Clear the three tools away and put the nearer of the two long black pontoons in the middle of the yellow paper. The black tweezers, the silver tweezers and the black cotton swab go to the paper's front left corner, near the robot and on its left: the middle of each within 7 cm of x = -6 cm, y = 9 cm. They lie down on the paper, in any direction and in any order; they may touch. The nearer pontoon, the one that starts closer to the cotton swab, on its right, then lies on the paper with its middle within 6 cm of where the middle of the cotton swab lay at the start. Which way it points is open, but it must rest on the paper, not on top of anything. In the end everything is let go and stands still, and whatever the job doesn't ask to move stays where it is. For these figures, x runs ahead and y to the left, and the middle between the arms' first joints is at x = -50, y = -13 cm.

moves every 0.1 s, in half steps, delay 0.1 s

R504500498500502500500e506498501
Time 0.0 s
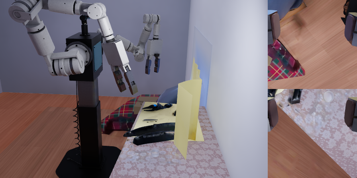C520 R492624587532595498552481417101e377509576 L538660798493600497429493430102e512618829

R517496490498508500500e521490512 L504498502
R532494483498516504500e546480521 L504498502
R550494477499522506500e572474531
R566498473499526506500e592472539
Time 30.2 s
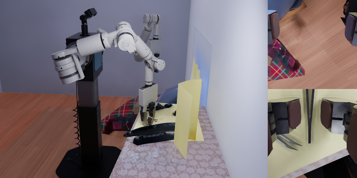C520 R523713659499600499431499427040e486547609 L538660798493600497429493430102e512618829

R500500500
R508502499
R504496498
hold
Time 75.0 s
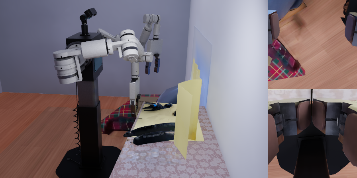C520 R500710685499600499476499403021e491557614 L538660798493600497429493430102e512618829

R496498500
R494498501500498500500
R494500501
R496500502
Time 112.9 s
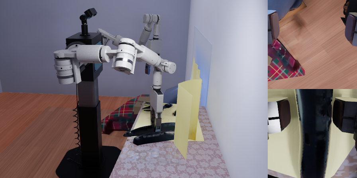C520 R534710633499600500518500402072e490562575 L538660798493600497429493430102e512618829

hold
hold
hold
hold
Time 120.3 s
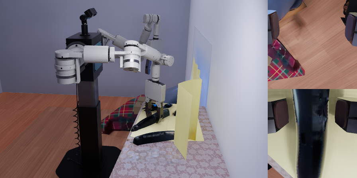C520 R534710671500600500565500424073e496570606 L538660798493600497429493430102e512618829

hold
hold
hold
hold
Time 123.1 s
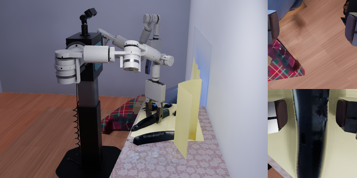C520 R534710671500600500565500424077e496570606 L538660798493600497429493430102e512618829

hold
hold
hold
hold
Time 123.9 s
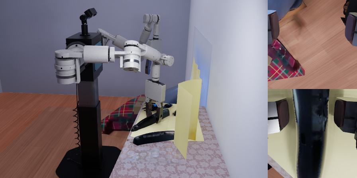C520 R534710671500600500565500424079e496570606 L538660798493600497429493430102e512618829

hold
hold
hold
hold
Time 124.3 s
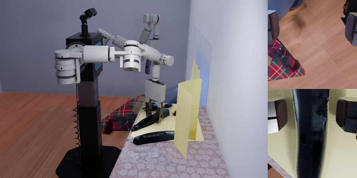C520 R534710671500600500565500424077e496570606 L538660798493600497429493430102e512618829

hold
hold
hold
hold
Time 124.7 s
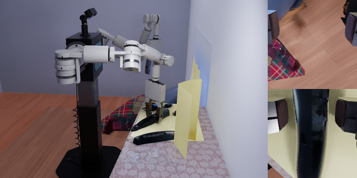C520 R534710671500600500565500424075e496570606 L538660798493600497429493430102e512618829

hold
hold
hold
hold
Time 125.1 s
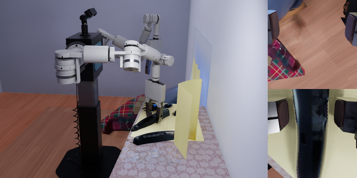C520 R534710671500600500565500424079e496568606 L538660798493600497429493430102e512618829

R502452502e494472497
R504366502e477426492
R504346502e473416491
R504418502e483456494
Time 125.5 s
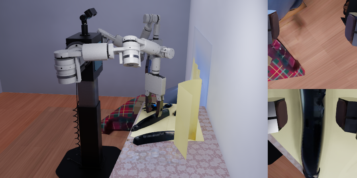C520 R535690672500600500565500424077e494562605 L538660798493600497429493430102e512618829

R502482502
hold
hold
hold
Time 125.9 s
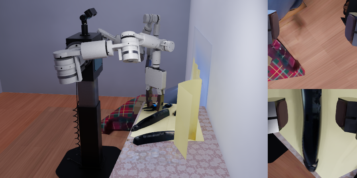C520 R535687671500600499565500424076e492557605 L538660798493600497429493430102e512618829

hold
hold
hold
hold
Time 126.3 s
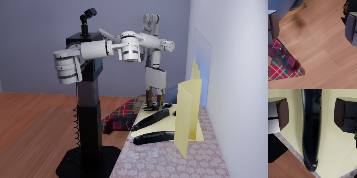C520 R535687671500600499565500424078e492557605 L538660798493600497429493430102e512618829

hold
hold
hold
hold
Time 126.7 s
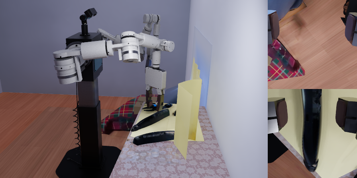C520 R535687671500600499565500424078e492557605 L538660798493600497429493430102e512618829

hold
hold
hold
hold
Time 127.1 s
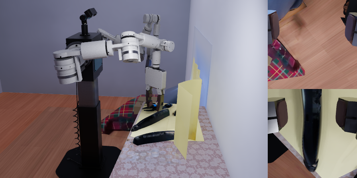C520 R535687671500600499565500424076e492557605 L538660798493600497429493430102e512618829

hold
hold
hold
hold
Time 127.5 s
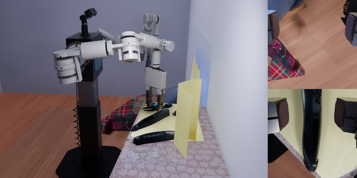C520 R535687671500600499565500424075e492557605 L538660798493600497429493430102e512618829

hold
hold
hold
hold
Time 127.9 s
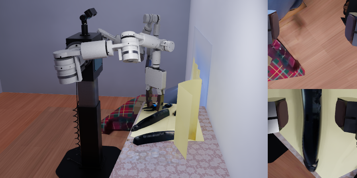C520 R535687671500600499565500424077e492557605 L538660798493600497429493430102e512618829

hold
hold
hold
hold
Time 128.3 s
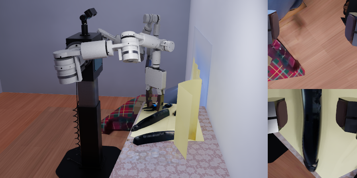C520 R535687671500600499565500424076e492557605 L538660798493600497429493430102e512618829

hold
hold
hold
hold
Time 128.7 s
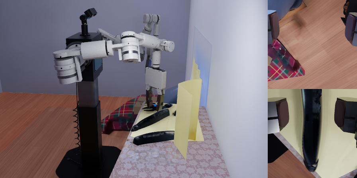C520 R535687671500600499565500424076e492557605 L538660798493600497429493430102e512618829

hold
hold
hold
hold
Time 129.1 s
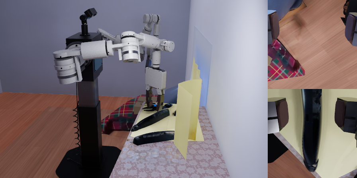C520 R535687671500600499565500424079e492557605 L538660798493600497429493430102e512618829

hold
hold
hold
hold
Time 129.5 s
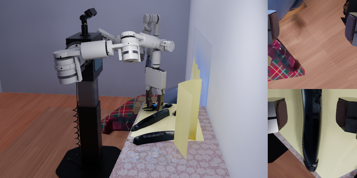C520 R535687671500600499565500424077e492557605 L538660798493600497429493430102e512618829

hold
hold
hold
hold
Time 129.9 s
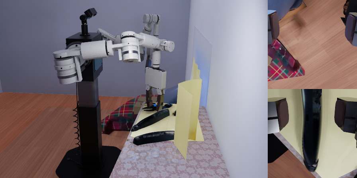C520 R535687671500600499565500424075e492557605 L538660798493600497429493430102e512618829

hold
hold
hold
hold
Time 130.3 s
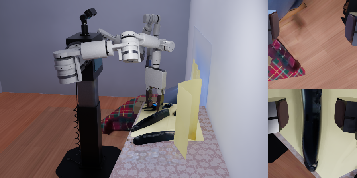C520 R535687671500600499565500424079e492557605 L538660798493600497429493430102e512618829

hold
hold
hold
hold
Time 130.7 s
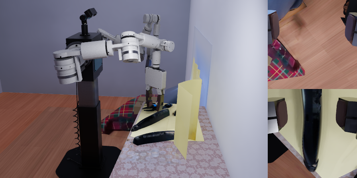C520 R535687671500600499565500424075e492557605 L538660798493600497429493430102e512618829

hold
hold
hold
hold
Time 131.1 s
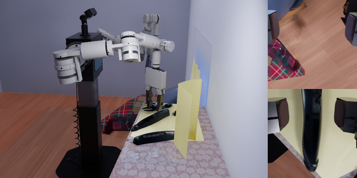C520 R535687671500600499565500424076e492557605 L538660798493600497429493430102e512618829

hold
hold
hold
hold
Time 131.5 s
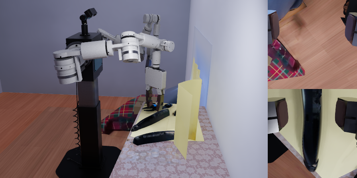C520 R535687671500600499565500424078e492557605 L538660798493600497429493430102e512618829

hold
hold
hold
hold
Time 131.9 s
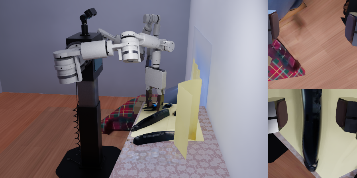C520 R535687671500600499565500424074e492557605 L538660798493600497429493430102e512618829

hold
hold
hold
hold
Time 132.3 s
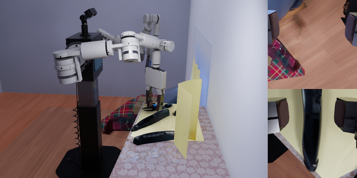C520 R535687671500600499565500424076e492557605 L538660798493600497429493430102e512618829

hold
R500488500500500500524
R500476500500500500527
R500472500500500500509
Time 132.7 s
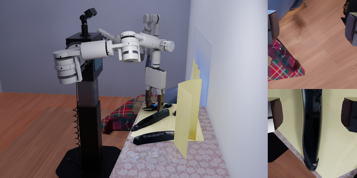C520 R534686671500600499565500424097e492557605 L538660798493600497429493430102e512618829

R502470500e481462512
R502470500e479460514
R508470495
R502476500
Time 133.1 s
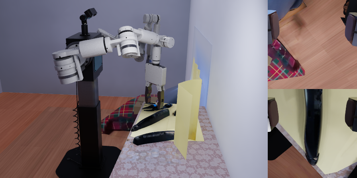C520 R534680671499600499565500424101e489551606 L538660798493600497429493430102e512618829

R500488500
R500496500
hold
hold
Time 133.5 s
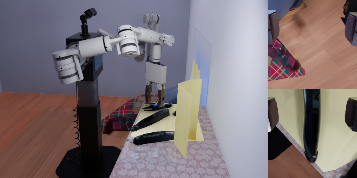C520 R534678671500600499565500424101e489550607 L538660798493600497429493430102e512618829

hold
hold
hold
hold
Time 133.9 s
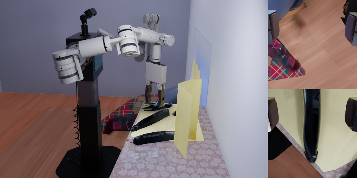C520 R534678671500600499565500424101e489550607 L538660798493600497429493430102e512618829

hold
hold
hold
hold
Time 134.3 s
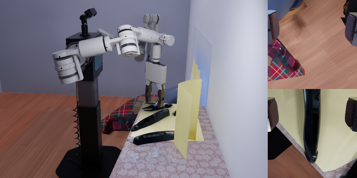C520 R534678671500600499565500424101e489550607 L538660798493600497429493430102e512618829

hold
hold
hold
hold
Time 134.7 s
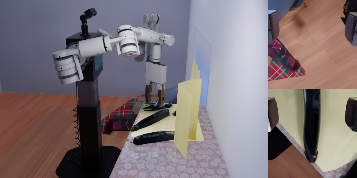C520 R534678671500600499565500424101e489550607 L538660798493600497429493430102e512618829

done
